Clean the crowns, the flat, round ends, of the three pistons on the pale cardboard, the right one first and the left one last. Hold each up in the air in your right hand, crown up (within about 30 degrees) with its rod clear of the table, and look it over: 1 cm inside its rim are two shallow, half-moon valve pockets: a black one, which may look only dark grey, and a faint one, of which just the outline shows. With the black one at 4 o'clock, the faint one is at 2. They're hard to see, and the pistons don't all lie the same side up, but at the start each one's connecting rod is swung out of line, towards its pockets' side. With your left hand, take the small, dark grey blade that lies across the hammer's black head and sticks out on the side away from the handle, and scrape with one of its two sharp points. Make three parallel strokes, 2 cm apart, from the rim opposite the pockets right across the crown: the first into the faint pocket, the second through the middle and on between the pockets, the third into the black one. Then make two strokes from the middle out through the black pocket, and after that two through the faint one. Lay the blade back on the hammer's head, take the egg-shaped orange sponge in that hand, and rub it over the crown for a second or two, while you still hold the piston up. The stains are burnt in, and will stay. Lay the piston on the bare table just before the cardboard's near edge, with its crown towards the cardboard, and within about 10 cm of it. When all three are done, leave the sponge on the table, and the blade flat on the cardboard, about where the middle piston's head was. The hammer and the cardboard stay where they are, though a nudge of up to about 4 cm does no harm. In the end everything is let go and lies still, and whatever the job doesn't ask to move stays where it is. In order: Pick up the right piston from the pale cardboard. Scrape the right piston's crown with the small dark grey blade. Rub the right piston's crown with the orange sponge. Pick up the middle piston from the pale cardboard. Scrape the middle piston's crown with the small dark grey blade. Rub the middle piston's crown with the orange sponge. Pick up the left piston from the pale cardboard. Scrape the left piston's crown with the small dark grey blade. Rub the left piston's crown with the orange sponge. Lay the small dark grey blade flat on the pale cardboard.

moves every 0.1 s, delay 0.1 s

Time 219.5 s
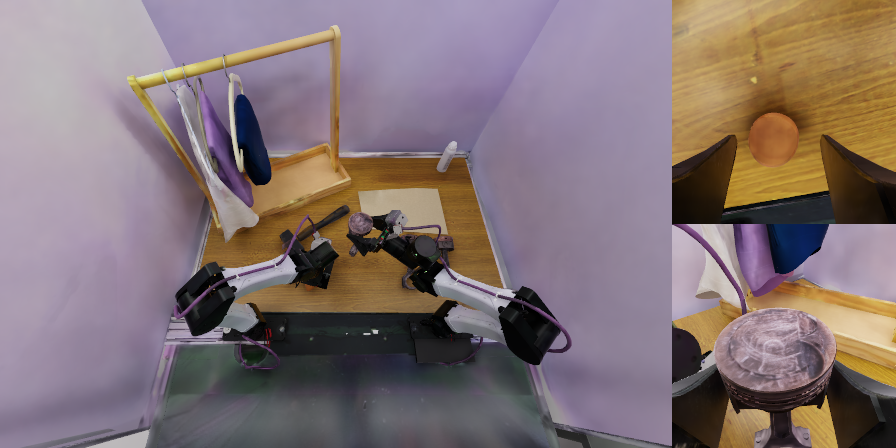C561 R514687349418483555556499583071 L481744328508593536596502472069

L497507499
L496507498
L496507498
L496506498499501499460
L499503499499501499460
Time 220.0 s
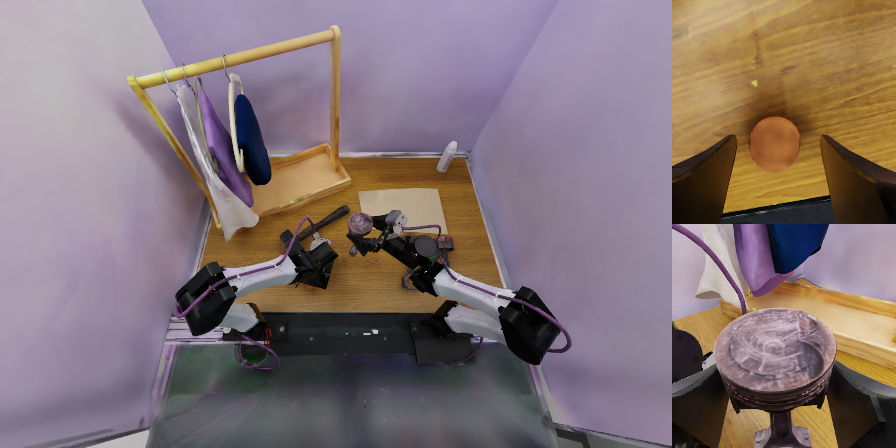C561 R514687349418483555556499583071 L480745328509593536596502472063

L502501499499501498460
L503499500500501499468
L502499500500500499470
L501499500500500500470
L500499500500500500470
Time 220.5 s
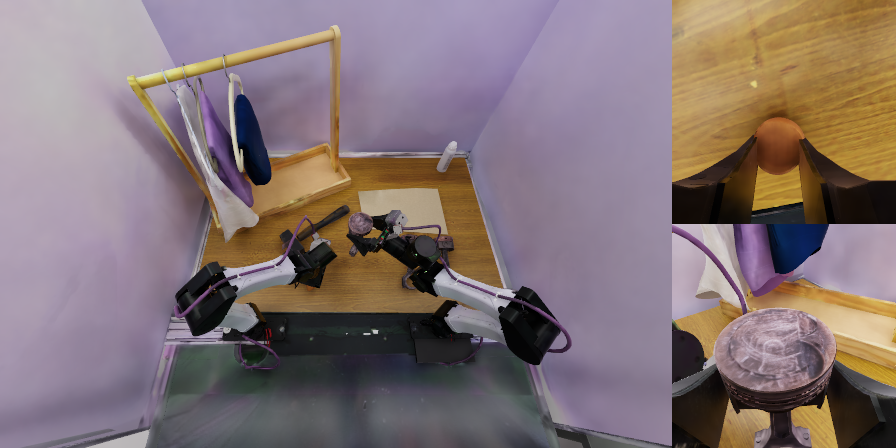C561 R514687349418483555556499583071 L480746328510593535596501471031

L500494500
L500489500
L501474500
L502459501500501499490
L503461502
R498498500 L503458501501504497490
R496498500 L499460498500506499490
R495498500 L499455498500507499490
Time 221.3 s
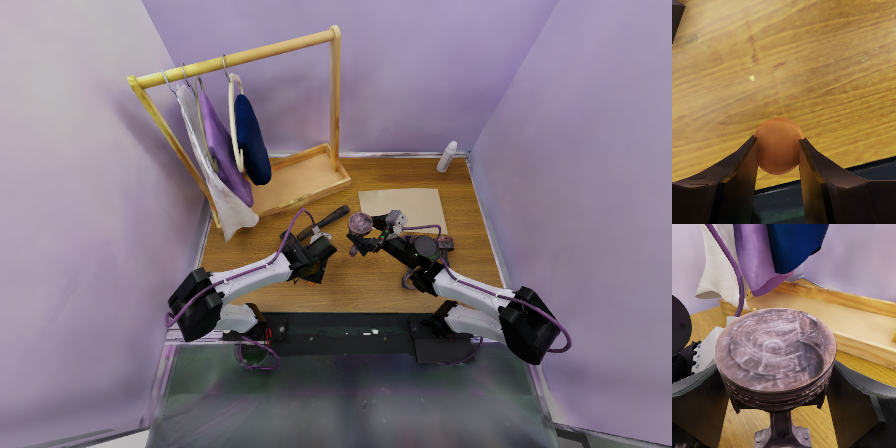C561 R514687349418483555556499583071 L482735329513592536595498469031

R492497499 L504448500501510497490
R490494499 L505446500502511495490
R489492499 L504448499501513496490
R491489500503501502490 L501462498500510497490
R493485501504501503490 L502462498500511497490
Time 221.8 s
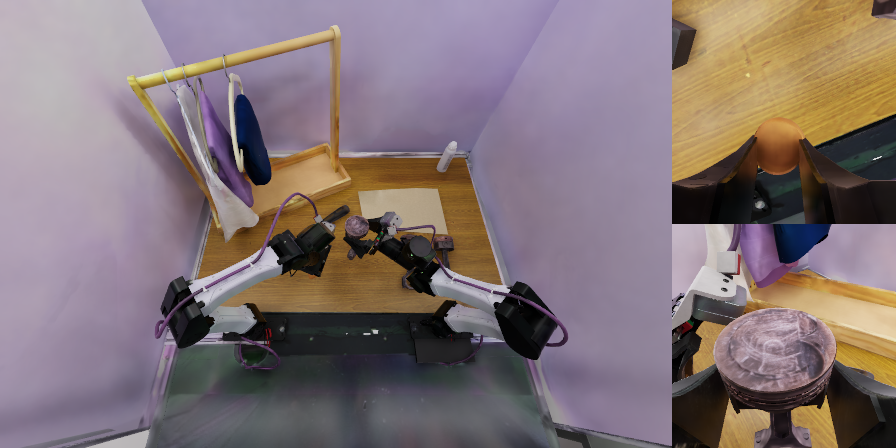C561 R511691348417487555555500583071 L485718330524590537591493459031

R494481503505501503490 L502460497500512497490
R493480503505501503490 L505451498502513495490
R494480503505501503490 L505459499502511495490
R494478502505501504490 L505461498501511496490
R495477502506501504490 L504461497500512496490
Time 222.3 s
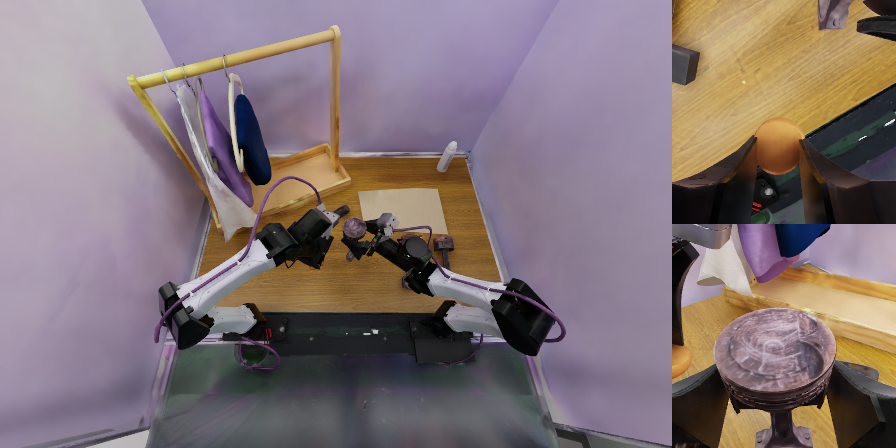C561 R510692348417489555555501583071 L487704331533587536584490447031

R496476503506501504490 L507452498501514495490
R496476503506501504490 L507463499501511496490
R496476503506500504490 L510467499500513496490
R496478502506500504490 L513470498499514496490
R497482501505500503490 L517464501500515495490
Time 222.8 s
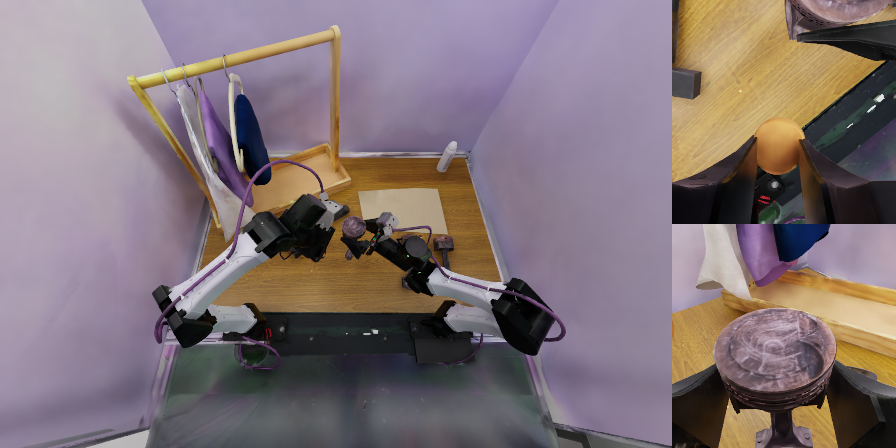C561 R509690349418487556556500583071 L490690332543584534576486437031

R499489500503500502490 L523459503502517493490
R500495500 L526460502502518492490
R501497500 L526464502501518493490
R501498500 L529468506501518493490
R501497500 L531471509501517493490
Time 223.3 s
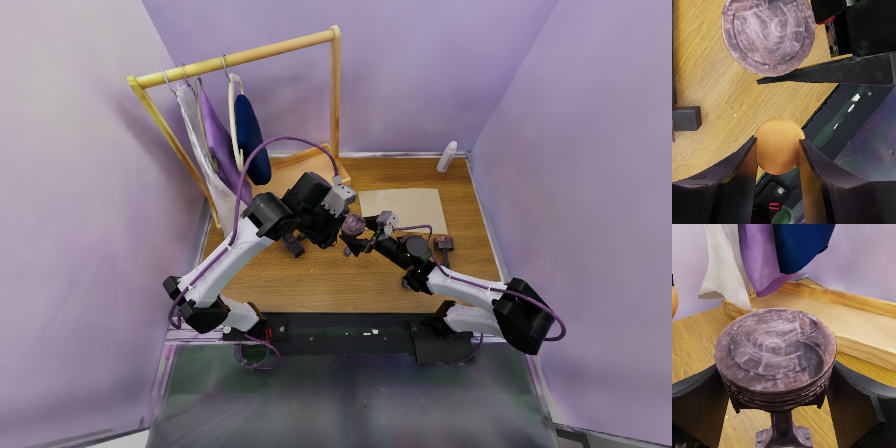C561 R509687349418484555556498583071 L500675335556578528562482423031

R501498500 L524478507500514494490
R501497500 L521487510499511496490
R501498500 L517493511499508497490
R501498500 L517494514499507497490
R501498500 L516497514499505498490
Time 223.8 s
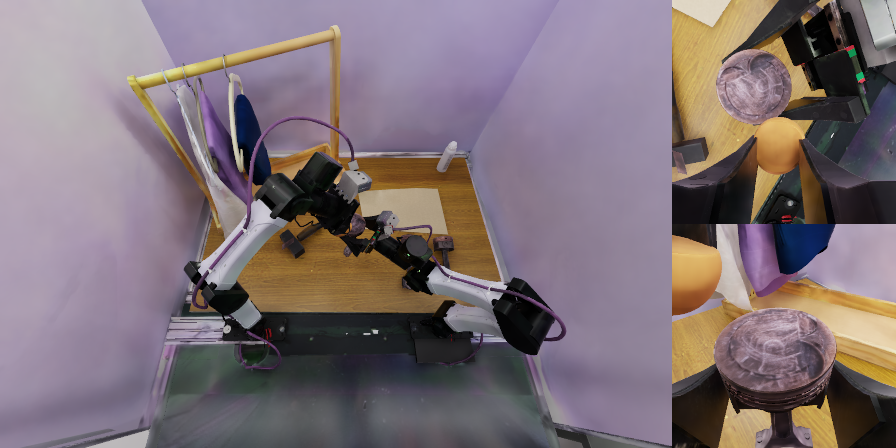C561 R509687349418484555556498583071 L509669341563575521551481416031

R501498500 L513498512499504498490
R501498500 L510498509499503498490
R501498500 L507498506499502498490
R501498500 L507496506500502498490
R500498500 L506496504
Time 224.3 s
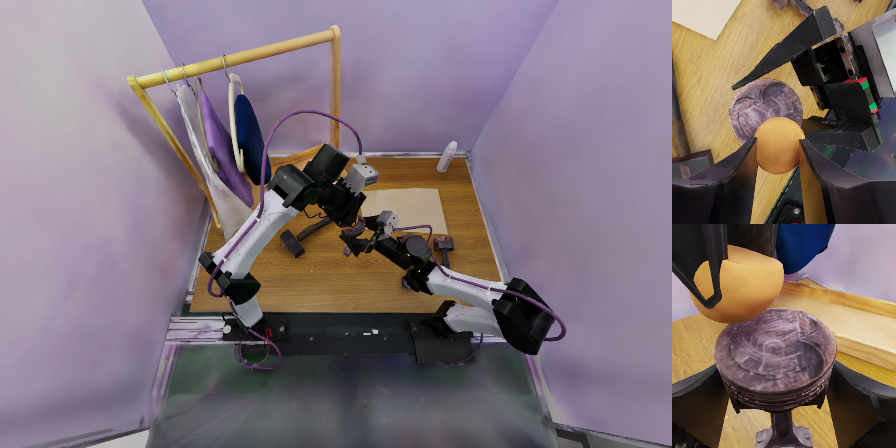C561 R509687349418484555556498583071 L513671347564575519549480415031

R500498500 L507496505
R501498500 L507497506
R500498500 L507497506
R500498500 L505497503
L503497500
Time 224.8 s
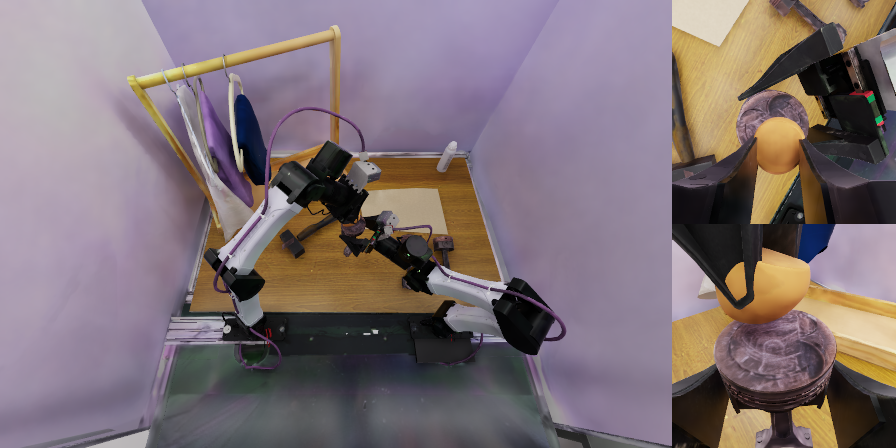C561 R509687349418484555556498583071 L514671349564574519549481415031

R500498500 L503495499
R500498500 L503495499
R500498500 L503495499
L502496499
L501498499
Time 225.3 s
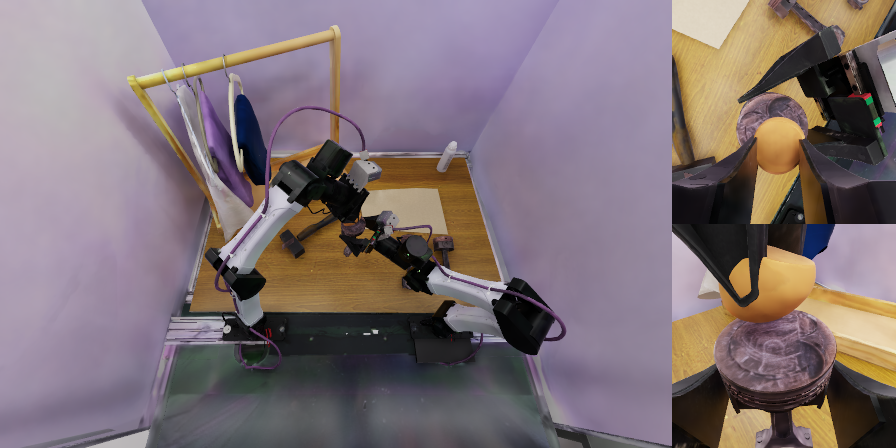C561 R509687349418484555556498583071 L515670349565574519548480414031

R500498500
hold
hold
R500498500
hold
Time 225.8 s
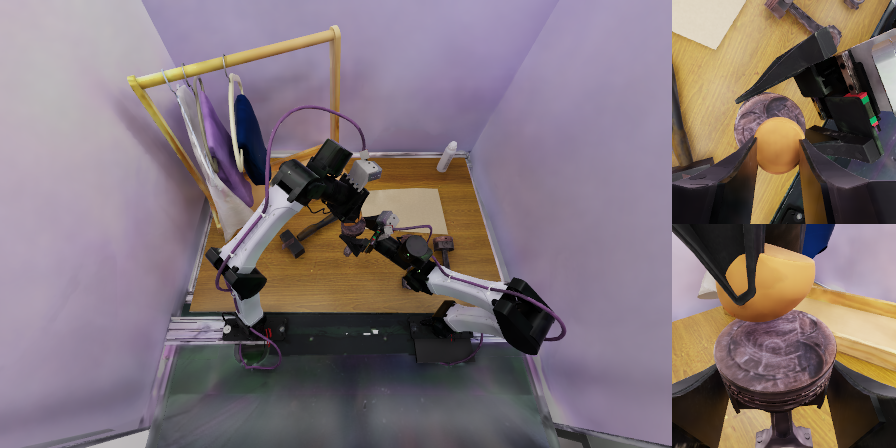C561 R509687349418484555556498583071 L515670349565574518547479414031

hold
L499506502
L499513504
L498519506
L498519507
R500497499 L502508511503500497490
R500492499502500503490 L506504515503500498490
R500490499503499503490 L512503508503500499490
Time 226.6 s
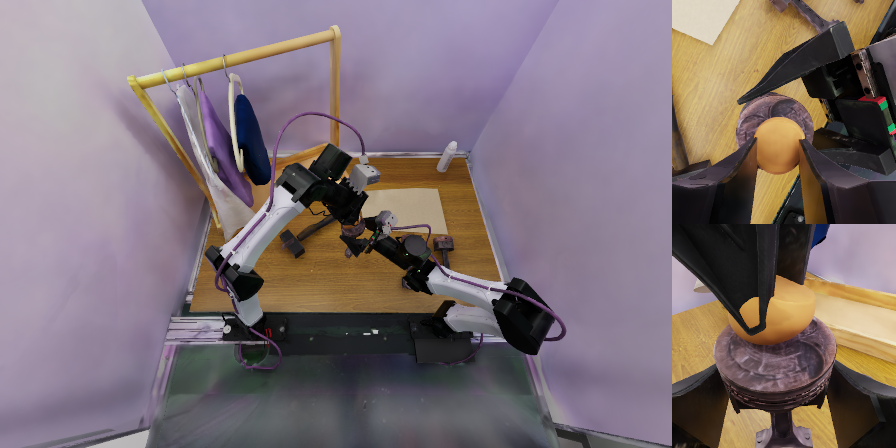C561 R509689349418487556557499582071 L515676351565574516547477415031

R500490499503499503490 L518504498
R500491498503499503490 L511504487
R500490498503499503490 L503504481
R500490499503499503490 L490504486
R500488499504499504490 L480502490
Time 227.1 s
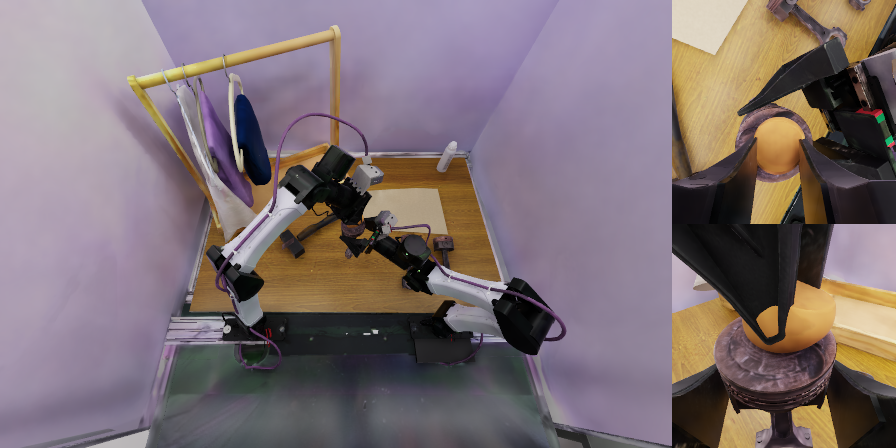C561 R509690349418488556556499583071 L517677351566573517546479414031

R501487500504501504490 L482501501
R502488501504501504490 L486502511
R502489502503502504490 L498503515
R501490501503501504490 L510503514
R501491501503501503490 L519505501
